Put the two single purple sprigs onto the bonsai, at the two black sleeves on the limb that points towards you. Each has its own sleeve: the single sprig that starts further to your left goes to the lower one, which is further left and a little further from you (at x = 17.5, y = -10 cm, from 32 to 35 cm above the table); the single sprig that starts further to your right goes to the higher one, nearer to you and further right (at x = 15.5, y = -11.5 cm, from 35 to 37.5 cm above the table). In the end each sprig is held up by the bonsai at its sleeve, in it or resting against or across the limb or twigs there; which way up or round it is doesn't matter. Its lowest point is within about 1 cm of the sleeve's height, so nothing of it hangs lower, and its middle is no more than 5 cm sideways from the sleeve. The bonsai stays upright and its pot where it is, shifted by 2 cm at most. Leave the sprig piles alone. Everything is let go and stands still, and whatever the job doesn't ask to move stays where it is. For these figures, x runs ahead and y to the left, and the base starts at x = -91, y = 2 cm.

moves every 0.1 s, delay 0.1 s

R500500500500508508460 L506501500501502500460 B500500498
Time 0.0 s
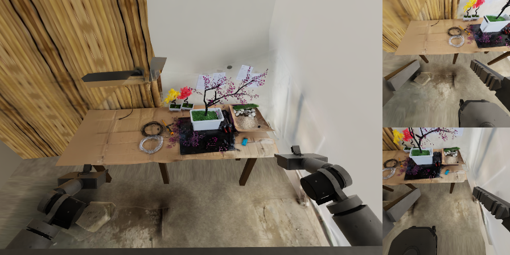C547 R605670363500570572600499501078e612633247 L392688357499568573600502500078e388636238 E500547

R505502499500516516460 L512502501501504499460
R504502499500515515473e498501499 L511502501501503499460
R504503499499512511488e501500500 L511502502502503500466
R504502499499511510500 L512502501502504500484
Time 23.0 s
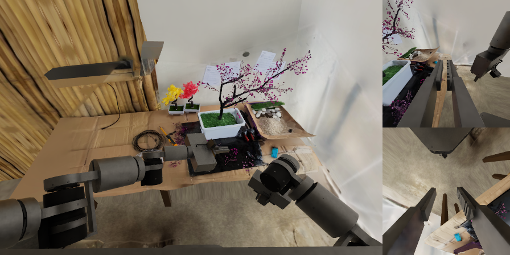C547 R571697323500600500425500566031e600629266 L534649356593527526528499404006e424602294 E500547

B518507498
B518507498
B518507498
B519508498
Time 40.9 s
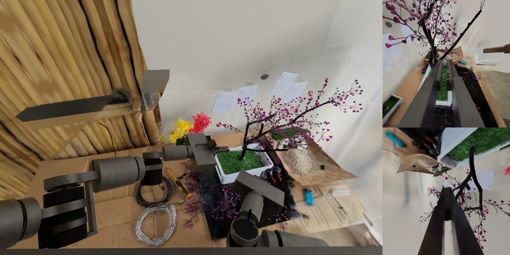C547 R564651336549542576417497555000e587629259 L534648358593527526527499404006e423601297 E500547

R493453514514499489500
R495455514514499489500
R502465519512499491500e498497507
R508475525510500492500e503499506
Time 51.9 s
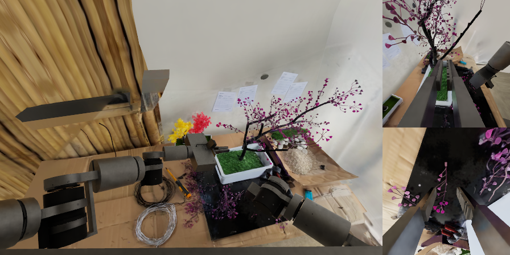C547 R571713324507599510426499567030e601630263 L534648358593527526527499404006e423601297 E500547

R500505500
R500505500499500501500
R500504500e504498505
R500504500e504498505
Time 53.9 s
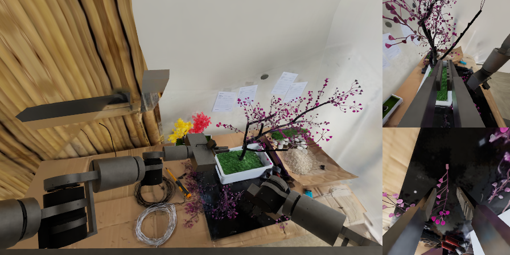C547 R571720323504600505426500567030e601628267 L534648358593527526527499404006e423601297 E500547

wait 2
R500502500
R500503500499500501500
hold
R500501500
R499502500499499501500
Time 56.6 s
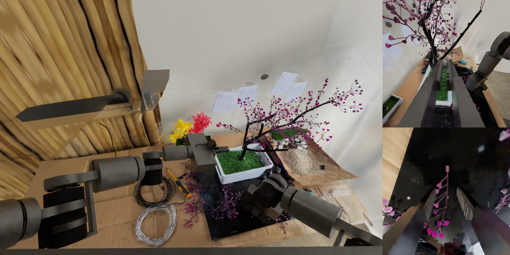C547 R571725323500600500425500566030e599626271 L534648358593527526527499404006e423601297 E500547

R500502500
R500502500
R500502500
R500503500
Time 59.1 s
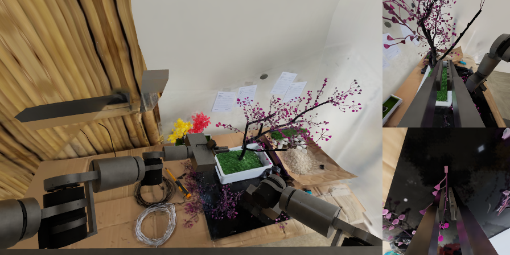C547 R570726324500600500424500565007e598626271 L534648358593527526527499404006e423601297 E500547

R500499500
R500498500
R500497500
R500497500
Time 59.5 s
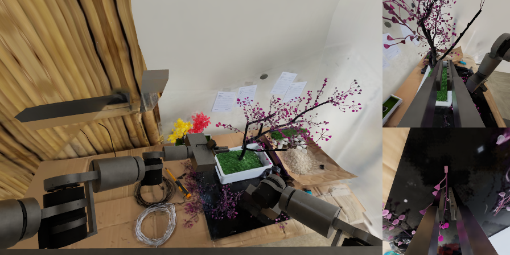C547 R569725323499600500424499565007e598626271 L534648358593527526527499404006e423601297 E500547

R501497500
R501496500
R500497500
hold
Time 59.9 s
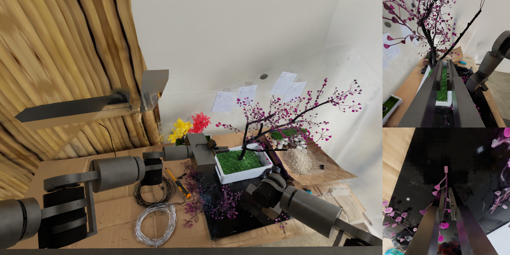C547 R569724323499600500424499565007e599626271 L534648358593527526527499404006e423601297 E500547

hold
hold
R500495500
R500490500
R501482500
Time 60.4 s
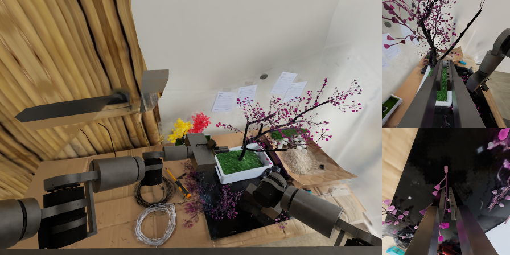C547 R569722323499600500424499565007e600627270 L534648358593527526527499404006e423601297 E500547

R500475501502500499494
R500472502506499495494
R500472502510499493494
R498473503513498491494
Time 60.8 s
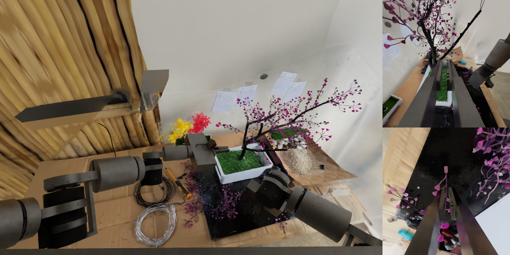C547 R569711324504600507424498565007e603628268 L534648358593527526527499404006e423601297 E500547

R499474503514498489494
R499474503515498489494
R498474503515498490495e492507483
R498473503515498490495e490506484
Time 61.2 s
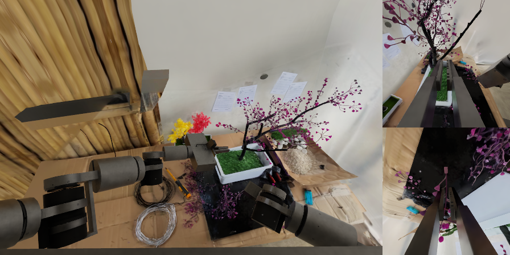C547 R570699326519594529422497563007e603630261 L534648358593527526527499404006e423601297 E500547

R497473503515498490495
R497471504515498489495
R496469505515498489495
R495464507515498489495
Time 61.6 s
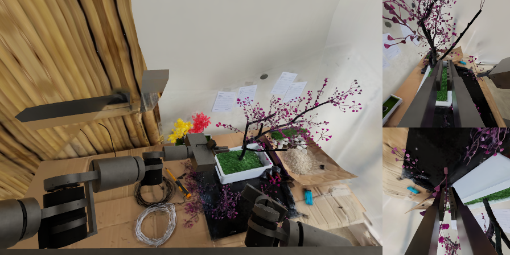C547 R569686327532580550420495560007e599631257 L534648358593527526527499404006e423601297 E500547

R494458510515498489495
R493454511515499489495
R492452513515499489495e480498503
R491452513515499489495e480497503
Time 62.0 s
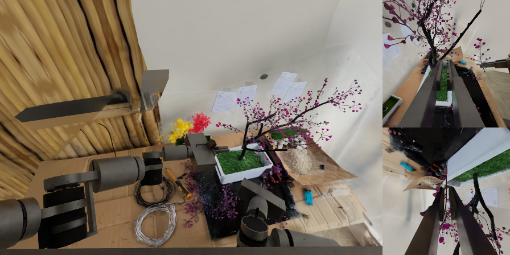C547 R566667332543560567418496557007e593630259 L534648358593527526527499404006e423601297 E500547

R491452512515500489495
R492451513515499489495
R492451513515499489495
R493453513514499489495e487496505
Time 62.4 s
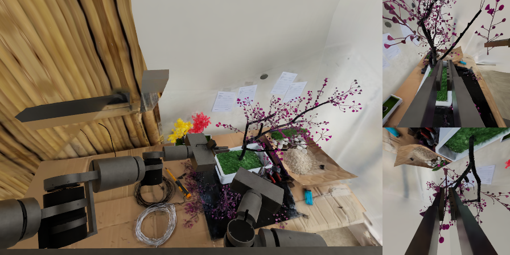C547 R562646337551535579417497555007e586628262 L534648358593527526527499404006e423601297 E500547

R494455514514499490495e490497503
R502466519512500492495
R509475524510500493495
R509486518506500495495
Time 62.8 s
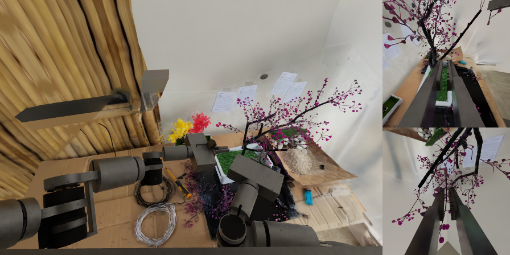C547 R561629344553512584416498554007e583626266 L534648358593527526527499404006e423601297 E500547

R507496511503500497495
R505499508e503503497
R505498507502500499495e502503496
R504498506
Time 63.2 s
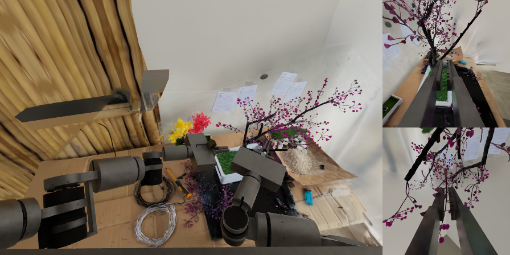C547 R564626350554505584416499554007e585625268 L534648358593527526527499404006e423601297 E500547

R504499506501500499495
R504499506
R503499505501500499495
R502500503
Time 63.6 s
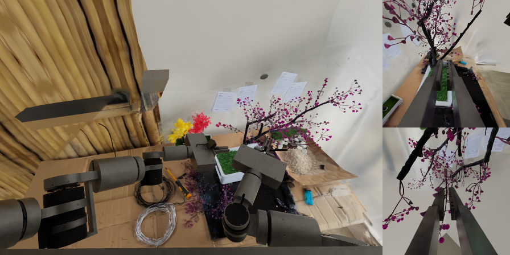C547 R566625352554503584416500554007e586625269 L534648358593527526527499404006e423601297 E500547

R502501503
R502501503501500500495
R502501503
R502502503
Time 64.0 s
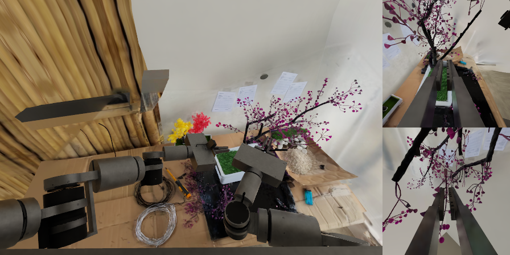C547 R566626354553502584416499554007e587625270 L534648358593527526527499404006e423601297 E500547

R502502503501500499495
R502501502
R502501502
R501502501
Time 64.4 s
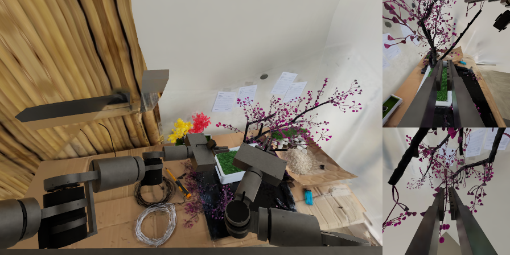C547 R567626355554501584416500554007e587625270 L534648358593527526527499404006e423601297 E500547

R500502500
R500502500
R500503500
R500503500
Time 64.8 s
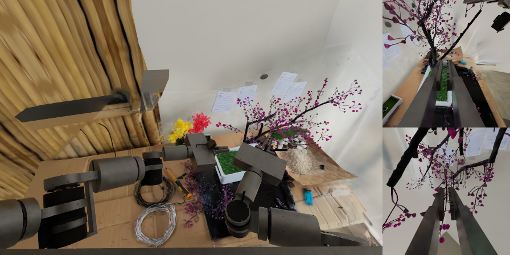C547 R568627355554501584416500554007e587625270 L534648358593527526527499404006e423601297 E500547

R500502500
R500502500
R500502500
R500502500
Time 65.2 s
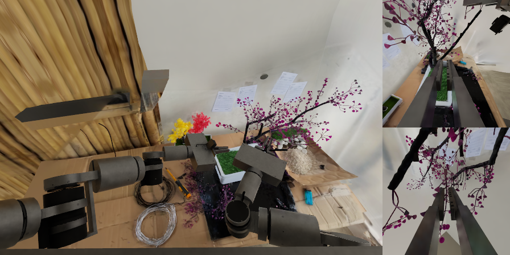C547 R568627355554500584416500554007e587625270 L534648358593527526527499404006e423601297 E500547

R500503500
R500503500
hold
hold
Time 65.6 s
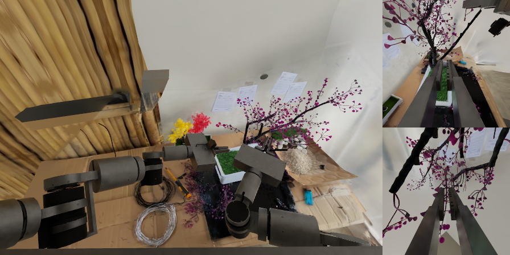C547 R568628355554500584416500554007e587625270 L534648358593527526527499404006e423601297 E500547

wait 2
R503501500502500500495
R505502500
R504501500502500499495
R504501501
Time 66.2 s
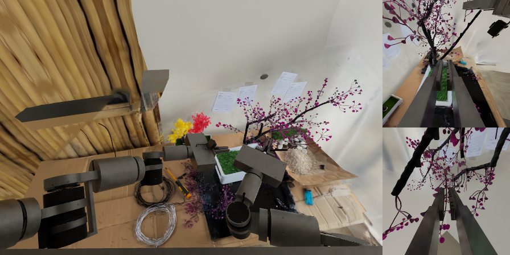C547 R569629355554499584416499554007e588626269 L534648358593527526527499404006e423601297 E500547

R505501501502500500495
R505501501503500500495
R503501500
R502501500
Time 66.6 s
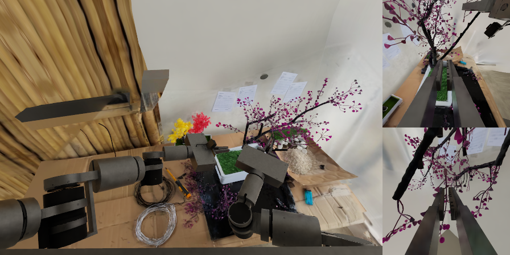C547 R570629356554496584416497554007e589626269 L534648358593527526527499404006e423601297 E500547

R503501500501500500495
R502501500
R501502500
R500503500
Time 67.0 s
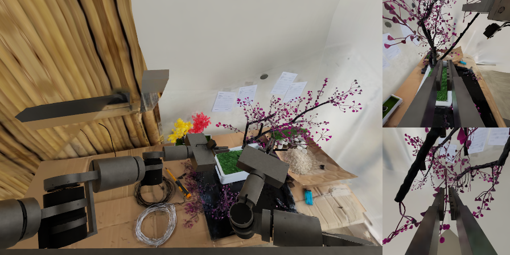C547 R571629356554495584416497554007e590626269 L534648358593527526527499404006e423601297 E500547

R500503500
R500503500
R500503500
R500503500
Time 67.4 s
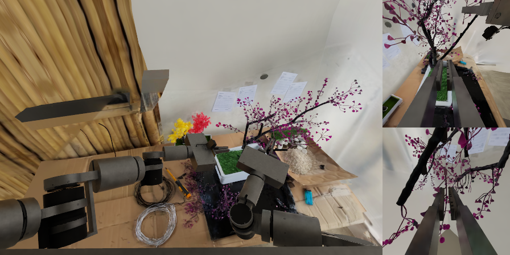C547 R572630356554495584416497554007e590626269 L534648358593527526527499404006e423601297 E500547

hold
R500501500
R500502500
R500503500
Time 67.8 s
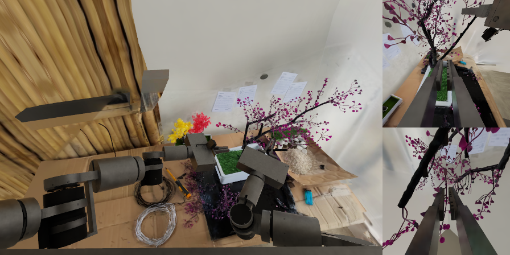C547 R572631356554495584416497554007e590626269 L534648358593527526527499404006e423601297 E500547

R500503500
R500503500
R500503500
R500502500
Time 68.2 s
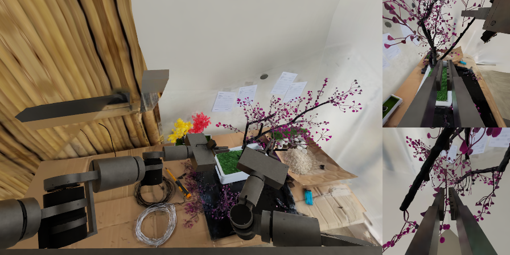C547 R572632356554494584416497554007e590626269 L534648358593527526527499404006e423601297 E500547

hold
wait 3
R499501500
R498501500
R498501501
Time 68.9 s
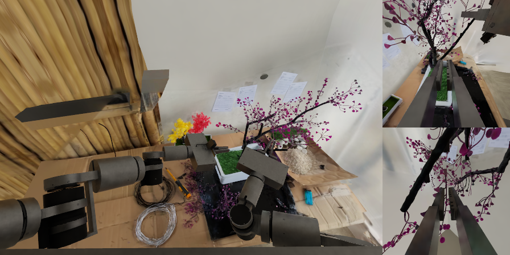C547 R572633356554494584416497554007e590626269 L534648358593527526527499404006e423601297 E500547

R498501501
hold
hold
hold
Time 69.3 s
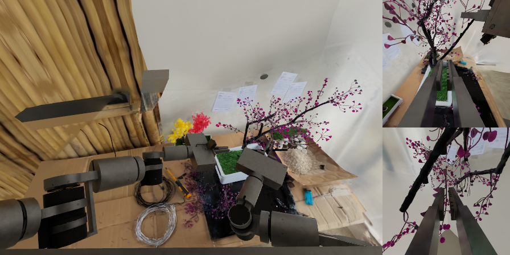C547 R571633356554495584416497554007e589626269 L534648358593527526527499404006e423601297 E500547

hold
R501501500
hold
R500502500
R500502500
R501503500
R500502500
R500502500
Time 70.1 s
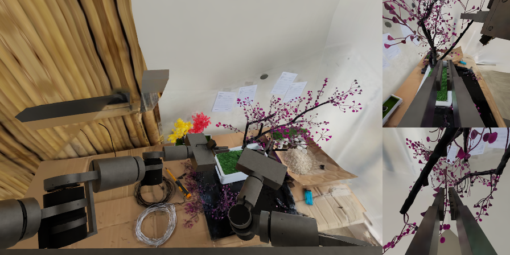C547 R571633356554494584416497554007e589626268 L534648358593527526527499404006e423601297 E500547

R500503500
R500503500
hold
R501502500
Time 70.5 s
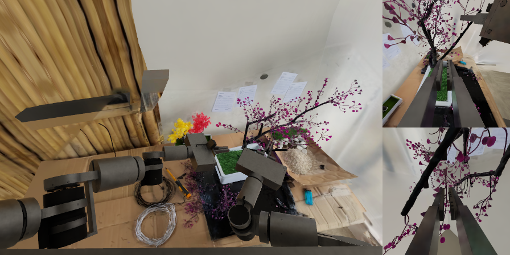C547 R571634356554494584416497554006e589626268 L534648358593527526527499404006e423601297 E500547

R501502500
R500502500
hold
R500502500
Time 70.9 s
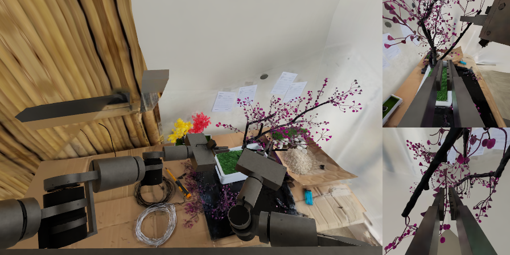C547 R571635356554494584416497554006e588626268 L534648358593527526527499404006e423601297 E500547

R500503500
R500503500
R500502500
R501502500
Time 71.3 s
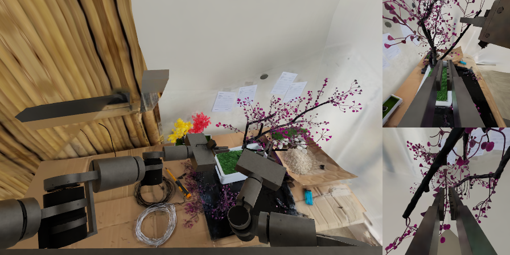C547 R571635356554494584416497554006e588626268 L534648358593527526527499404006e423601297 E500547

R501503500
R500503500
R500500500
R500500500
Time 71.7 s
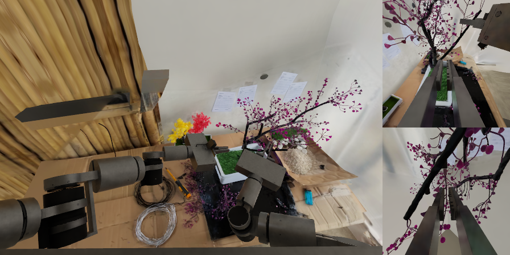C547 R571636356554494584416497554006e588626268 L534648358593527526527499404006e423601297 E500547

hold
hold
R500500500500500500514
R499499501500500500508
hold
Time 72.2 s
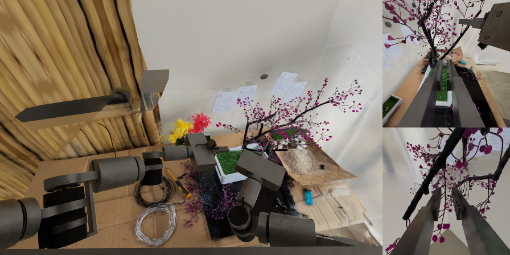C547 R571636356554495584416497554016e588626268 L533648358593527526527499404006e423601297 E500547

hold
R499500498
R498500496
R498500496
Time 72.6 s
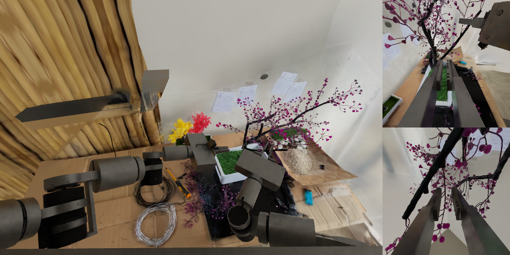C547 R571636356554495584416497554015e588626268 L534648358593527526527499404006e423601297 E500547

R498501497
R498500497
R498500497
R498500498
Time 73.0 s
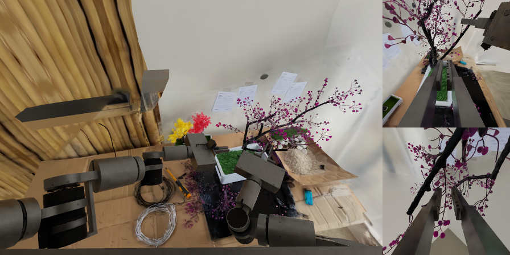C547 R570636354554495584416497554015e587626267 L534648358593527526527499404006e423601297 E500547

R498500498
R498501498
R499501498
R499500498
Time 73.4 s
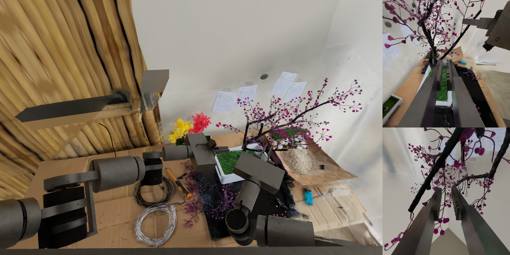C547 R569636353554495584416497554015e587627267 L534648358593527526527499404006e423601297 E500547

R499500498
R498500498
R498500498
R499500498
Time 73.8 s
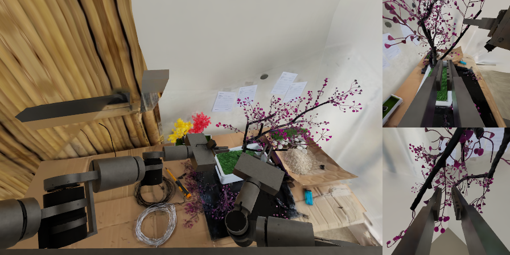C547 R569636353554495584416497554015e586627266 L534648358593527526527499404006e423601297 E500547

R499500498
R499500498
R498501498
R498501499
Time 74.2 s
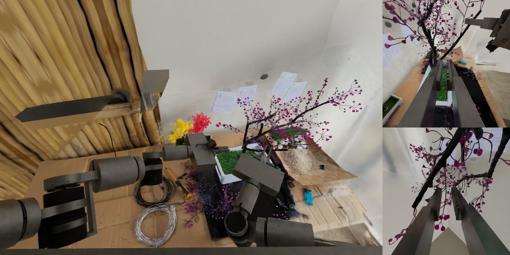C547 R568636352554495584416497554015e586627266 L534648358593527526527499404006e423601297 E500547

R499500499
hold
hold
hold
R497500495500500500516
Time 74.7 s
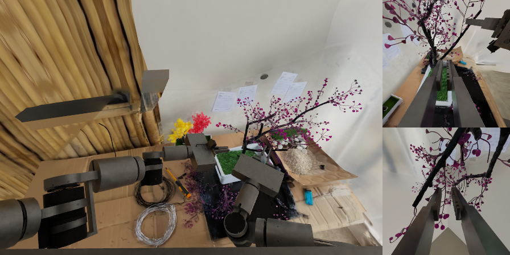C547 R568636351554495584416497554014e586627265 L534648358593527526527499404006e423601297 E500547

R494500490499500500516
R494501491
R495502491499500501500
R494502489498500501500
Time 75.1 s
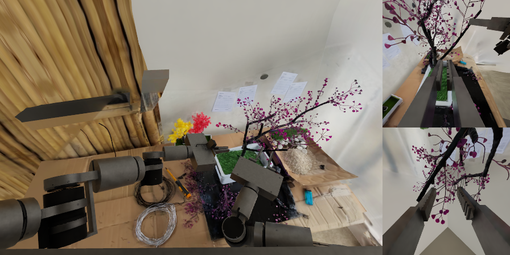C547 R566636348554496584416497554031e585627264 L534648358593527526527499404006e423601297 E500547

R494503488498500501500
R494503488498500501500
R496502491
R501506494496499501500
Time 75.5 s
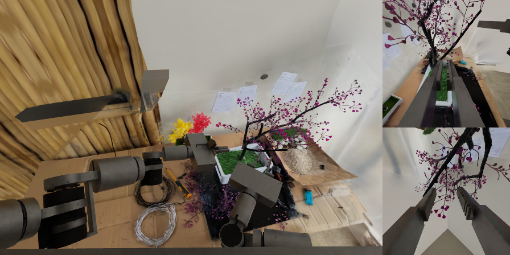C547 R564637343554499584416498554031e584628261 L534648358593527526527499404006e423601297 E500547

R505511495493499501500
R506512495493499501500
R506513495493499501500
R505511496494499500500e506505490
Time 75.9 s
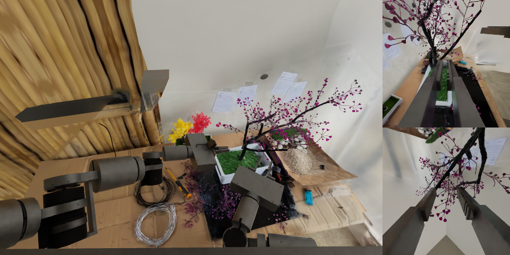C547 R564641340552508585415501552031e586629259 L534648358593527526527499404006e423601297 E500547

R505510497494499500500e506504490
R507511497494499501500
R508512497493499501500
R507513497493499501500
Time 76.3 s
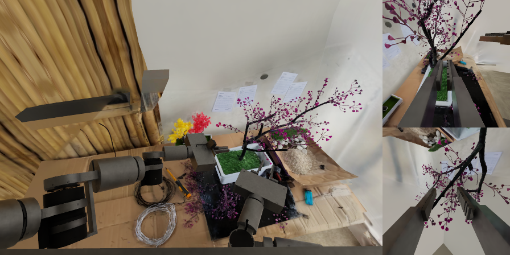C547 R567645339551516585414506551031e589631256 L534648358593527526527499404006e423601297 E500547

R507513497494499501500
R505508497496499500500
R505508497495499500500
R506512497493499501500
